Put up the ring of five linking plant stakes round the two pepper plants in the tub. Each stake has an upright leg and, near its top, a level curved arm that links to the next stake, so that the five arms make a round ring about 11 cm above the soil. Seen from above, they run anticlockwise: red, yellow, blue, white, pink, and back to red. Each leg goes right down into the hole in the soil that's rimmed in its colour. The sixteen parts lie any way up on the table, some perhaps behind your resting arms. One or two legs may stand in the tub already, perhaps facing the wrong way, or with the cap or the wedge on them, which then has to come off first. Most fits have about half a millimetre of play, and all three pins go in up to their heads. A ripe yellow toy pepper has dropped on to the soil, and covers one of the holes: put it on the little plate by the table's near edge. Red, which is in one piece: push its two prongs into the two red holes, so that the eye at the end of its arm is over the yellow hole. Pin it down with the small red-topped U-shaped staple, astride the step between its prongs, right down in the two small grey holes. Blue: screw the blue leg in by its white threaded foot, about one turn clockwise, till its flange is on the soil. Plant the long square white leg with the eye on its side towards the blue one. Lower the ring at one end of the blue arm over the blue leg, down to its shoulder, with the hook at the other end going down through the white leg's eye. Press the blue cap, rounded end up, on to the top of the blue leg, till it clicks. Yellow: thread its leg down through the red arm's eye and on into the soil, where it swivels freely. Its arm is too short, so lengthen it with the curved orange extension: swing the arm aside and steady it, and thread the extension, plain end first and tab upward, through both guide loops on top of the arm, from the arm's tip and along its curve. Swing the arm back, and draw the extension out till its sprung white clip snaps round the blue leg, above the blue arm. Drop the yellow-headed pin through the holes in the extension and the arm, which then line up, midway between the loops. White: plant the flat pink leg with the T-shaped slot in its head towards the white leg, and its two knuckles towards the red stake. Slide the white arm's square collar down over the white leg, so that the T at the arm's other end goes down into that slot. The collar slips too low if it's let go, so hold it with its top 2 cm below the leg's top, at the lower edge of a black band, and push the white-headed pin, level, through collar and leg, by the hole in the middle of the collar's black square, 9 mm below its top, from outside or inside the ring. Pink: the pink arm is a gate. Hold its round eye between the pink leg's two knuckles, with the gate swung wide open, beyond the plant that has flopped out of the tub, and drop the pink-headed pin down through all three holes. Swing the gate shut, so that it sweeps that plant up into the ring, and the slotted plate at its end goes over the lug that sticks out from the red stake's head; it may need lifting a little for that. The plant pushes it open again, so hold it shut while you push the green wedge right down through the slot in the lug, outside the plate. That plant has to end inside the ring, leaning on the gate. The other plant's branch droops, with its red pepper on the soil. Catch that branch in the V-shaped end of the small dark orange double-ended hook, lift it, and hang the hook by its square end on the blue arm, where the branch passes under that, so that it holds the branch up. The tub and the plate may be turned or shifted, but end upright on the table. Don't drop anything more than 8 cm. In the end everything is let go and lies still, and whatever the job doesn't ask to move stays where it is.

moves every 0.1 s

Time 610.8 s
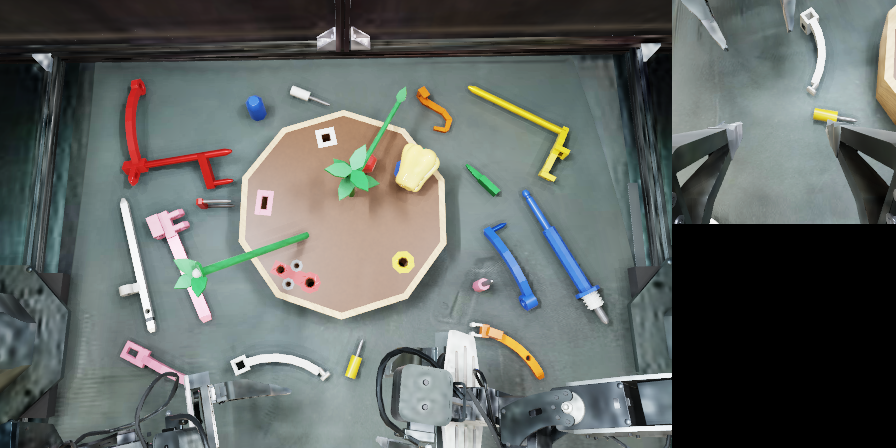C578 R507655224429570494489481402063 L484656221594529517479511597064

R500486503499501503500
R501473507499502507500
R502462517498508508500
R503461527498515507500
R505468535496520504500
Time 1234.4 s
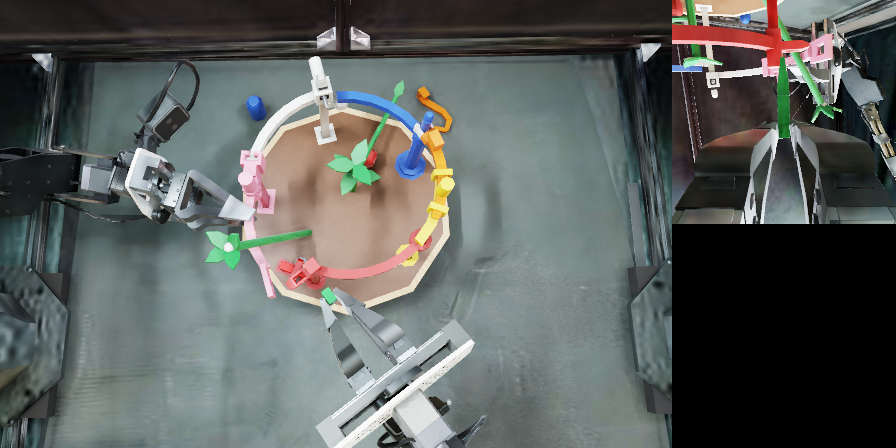C578 R494621255443527577581507558007 L474637278598500479500600499009

R489490503503497499493 L499501498
R489491503503497499493 L499501498
R490490503503497500493 L499501498
R493490503502498501493 L499501498
R496490502 L499501498
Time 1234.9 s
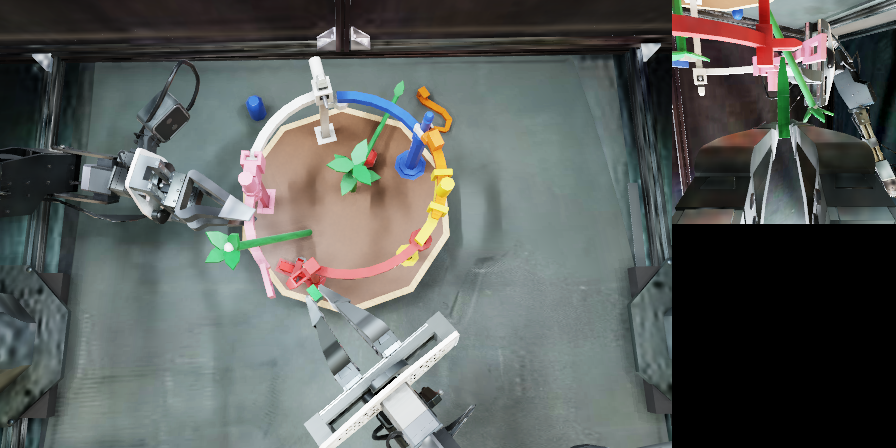C578 R491621256441527576579503561007 L474637278598500479500600499009

R497490502 L499501498
R498490502 L499501498
R498490502 L499501498
R498491502 L499501498
R498490501 L499501498
R498490501 L499501498
R498490502 L499501498
R498489501 L499501498
R498491501 L499500498
R499492502
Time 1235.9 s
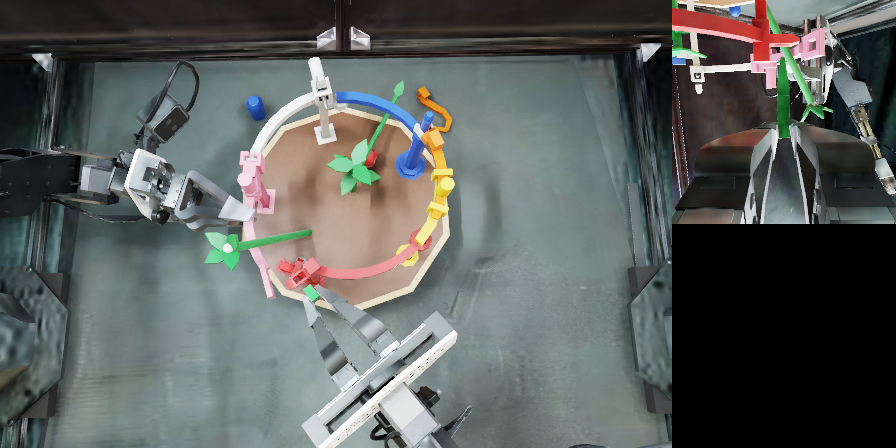C578 R490620256440527576579503561007 L474637277598500479500600499009

R499493501
R500494502
R500495502
R500494502
R500494501
R500495501 L501500500500498500492
R500495501 L501501501500496500492
R500495501 L502500501500495500492
R500494501 L502500501500495500492
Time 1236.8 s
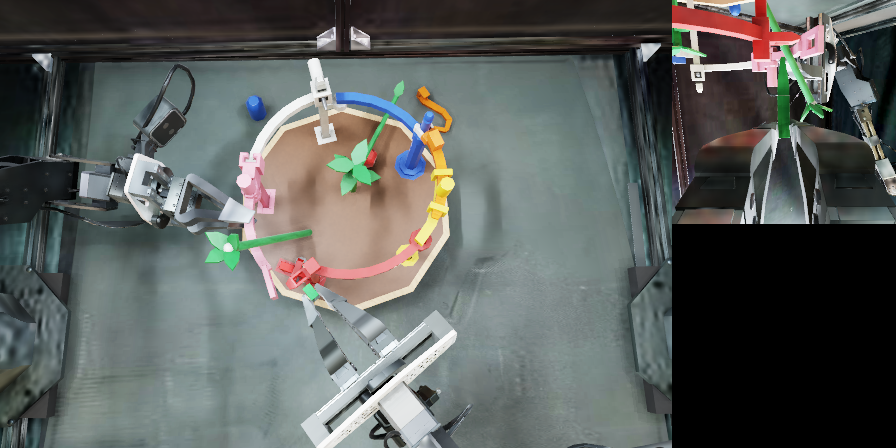C578 R490619256440526576579503561007 L474637277598500483500600499009

R500494501 L502500502499494500492
R500495501 L502500501500494500492
R500496501 L501500502500494501492
R500495501 L501500501500494501492
R501496500 L501500502500494500492
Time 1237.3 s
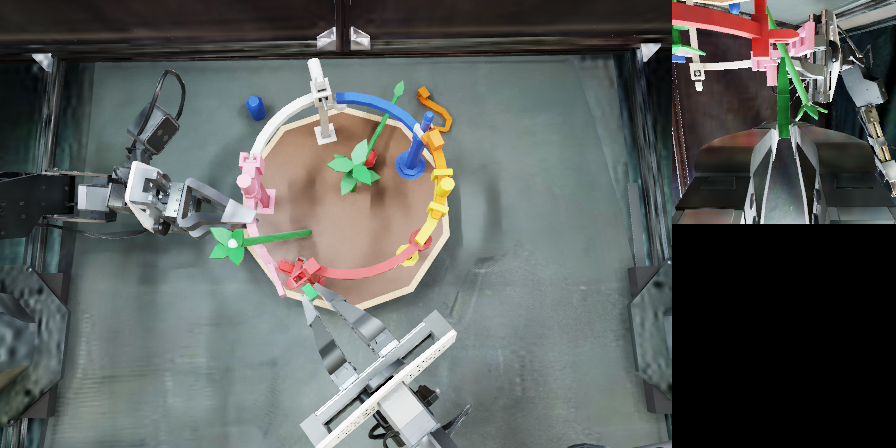C578 R490619256440526576579503561007 L474637277600500491500600499010

R501496501 L502500501500494500492
R501496500 L502500502500494500492
R501497500 L502500502500494500492
R501497500 L502500502500495500492
R500496500 L502500503500494500492
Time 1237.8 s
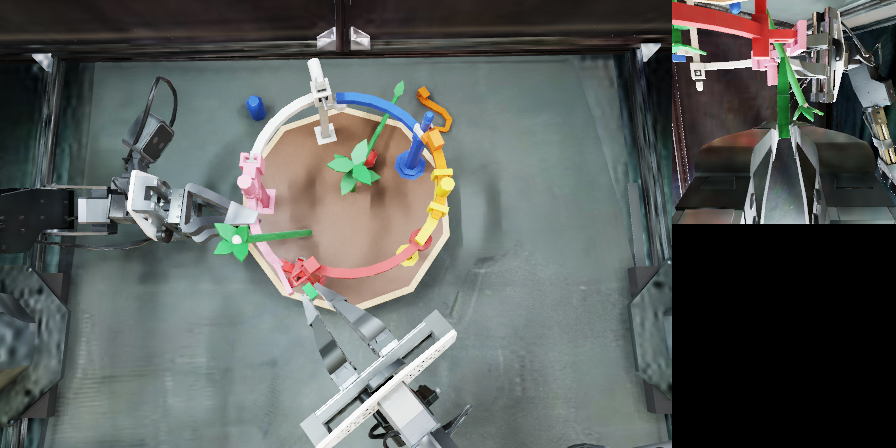C578 R490619256440526576579503561007 L475637277600500499500600499010

R500497500 L501500503500494500492
R500497500 L501500503500494500492
R500497500 L501500503500494500492
R500497500 L501500503500494500492
R500497500 L501500503499493500492
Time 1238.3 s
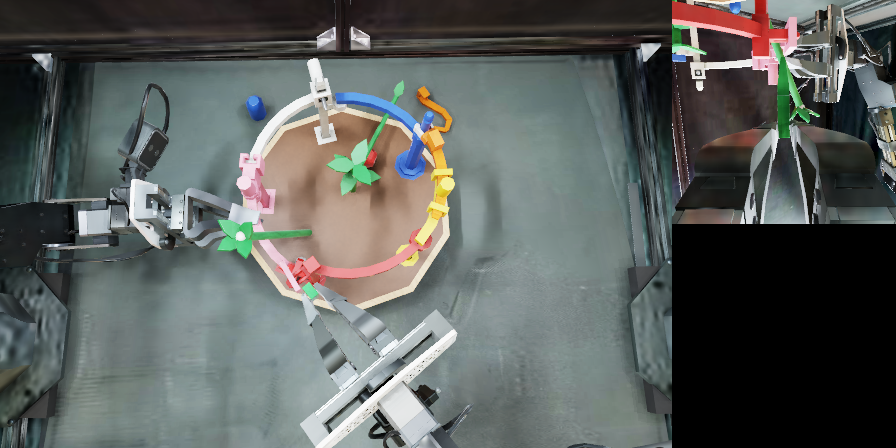C578 R490619256440526576579503561007 L476637277600500506500600500010

R501498500 L502500504499493500492
R501498500 L502500504499494500492
R500497500 L501500504499494500492
R500497500 L501500504499494500492
R500497500 L501500504499493500492
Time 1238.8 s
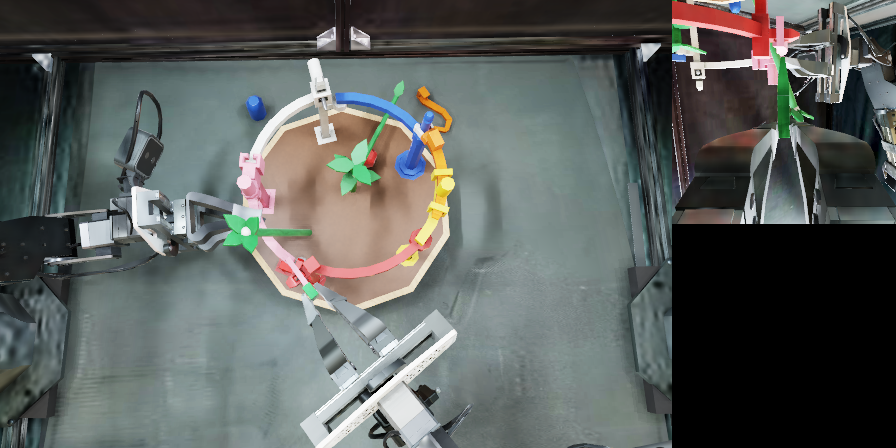C578 R490619256440526576579503561007 L476637278599500515500600500010

R501498500 L501500504499493500492
R500497501 L501500504499494500492
L501500504499496500492
L500500503
L500500503
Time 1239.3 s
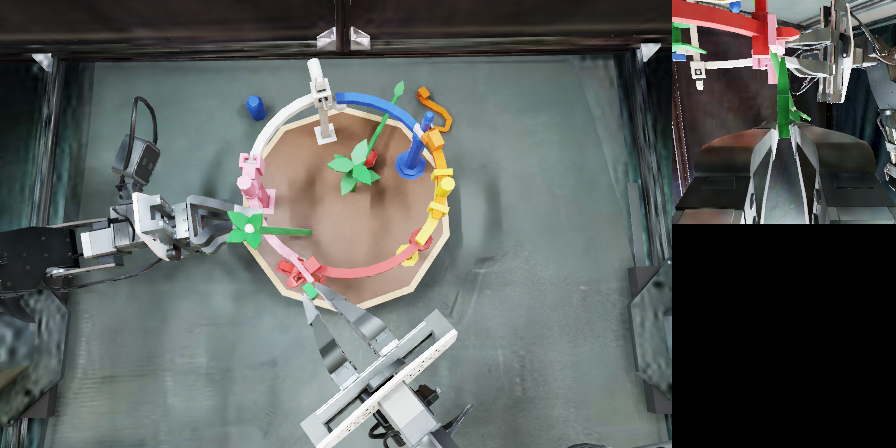C578 R490619256440526576579503561007 L477637278598500520500600500010

L500500503
L500500503
L500501504
L500501503
L500501503
L500500503
L500500503
hold
L500500502
L500501503
L500500503
L500500503
L500500503
L500501502
L500500502
hold
L500501502
L500501502
L500500503
L500500503
L500501502
L500500502
R499502501
R497503504500500499493 L500500502
R496504507
R495504508500501498493 L500501502
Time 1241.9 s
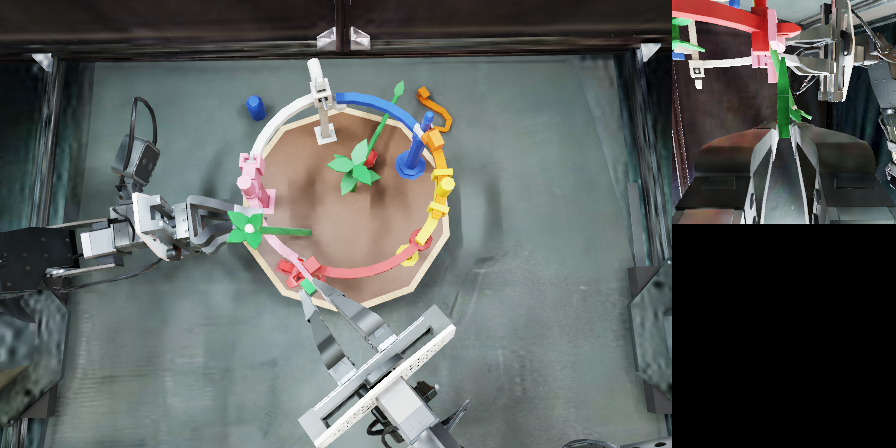C578 R490618257440526576579504561007 L477637278598500520500600500010

R494505508 L500501502
R494508507 L500500502
R494509507 L500501502
R494508508 L500500502
R495507506
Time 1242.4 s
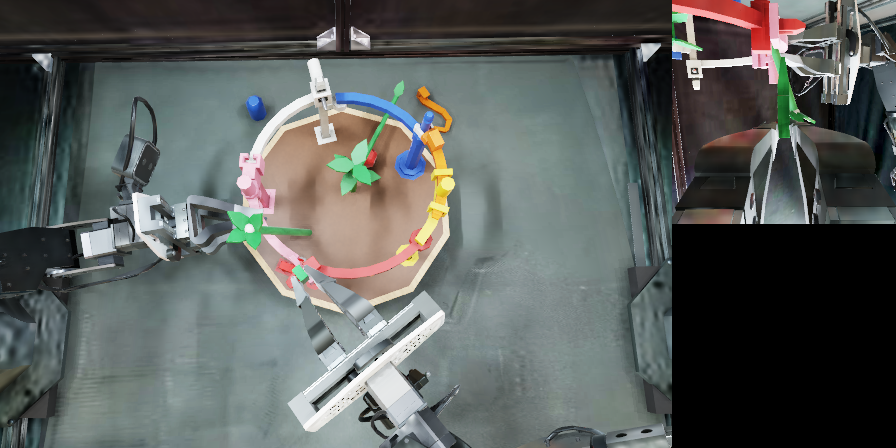C578 R488619260441526576579503561007 L477637278598500520500600499010

R495506505 L500500502
R494506506
R495507505 L500500502
R497506503 L500500502
R498506501
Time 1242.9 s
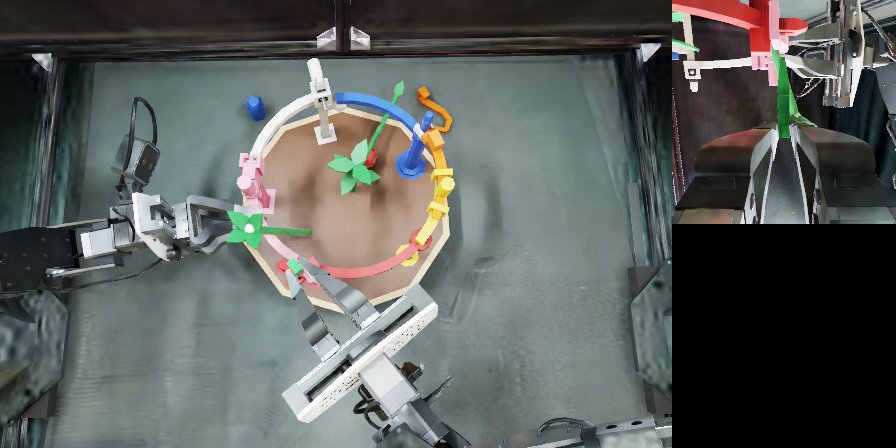C578 R486619262441526576579503561007 L477637278598500520500600499010

R498506500
R498506500 L500501502
R498505501 L500500502
R498505501
R498505500 L500501502
R499506501 L500500502
R499506500 L500501502
R499505501 L500501502
R499506501
R499506500 L500501502
R499505500 L500500502
R499504501 L500501502
R499503500
hold
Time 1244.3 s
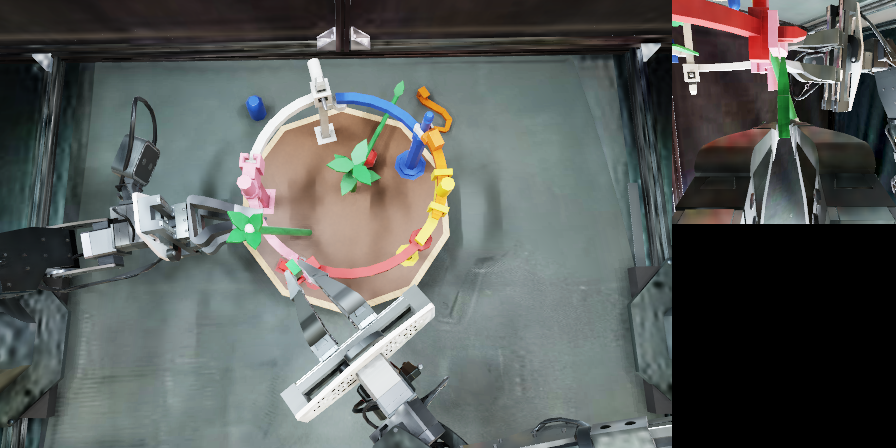C578 R486621262441527576579502561007 L477637278598500520500600499010

L500501502
hold
L500501502
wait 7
R500501500
R500502500
R501503499
R501504499
R500504499
R501506499
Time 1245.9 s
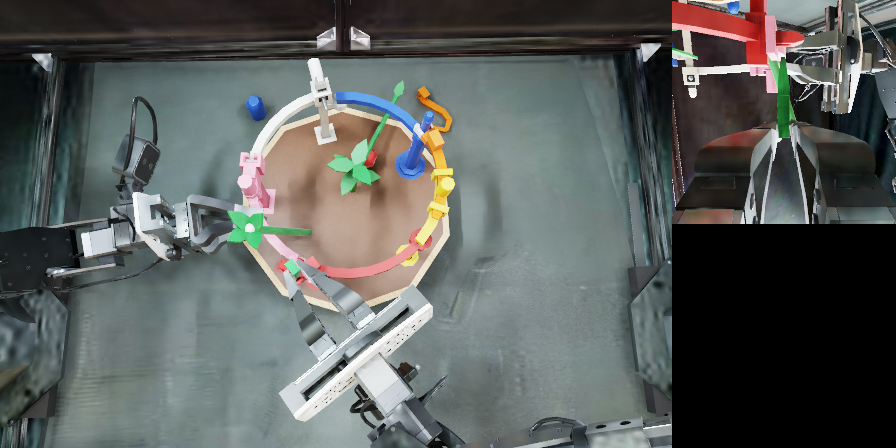C578 R486621262441527576580503560007 L477638278598500520500600499010

R501506499
R501505498
R502505499
R502506499
R502507499
